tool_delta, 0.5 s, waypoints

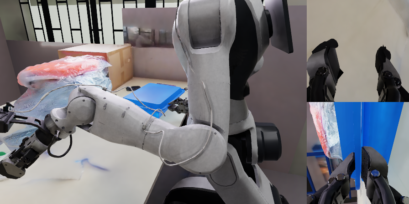R 91 466 1068, -84 12 53, 11 99 -5, 8. L -373 357 426, -78 57 -26, -31 0 95, 51. Camera 534, 0 39 92, 100 0 0

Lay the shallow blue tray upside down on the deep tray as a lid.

R500503499499500500492 L500500500500500500501
